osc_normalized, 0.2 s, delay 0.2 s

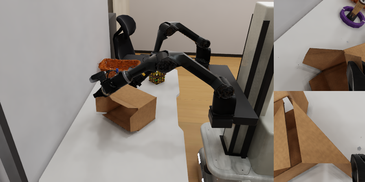R 470 -47 65, 66 55 -51, 49 -83 -26, 0. L 546 178 176, 29 -77 -57, -82 -51 27, 3. Camera 276 1183 758, 9 -87 -49, -99 -11 0

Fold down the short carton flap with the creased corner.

[-0.005, 0.003, 0.003, 0.006, 0.000, -0.002, 1.00, 0.000, 0.000, 0.000, 0.000, 0.000, 0.000, 1.00]
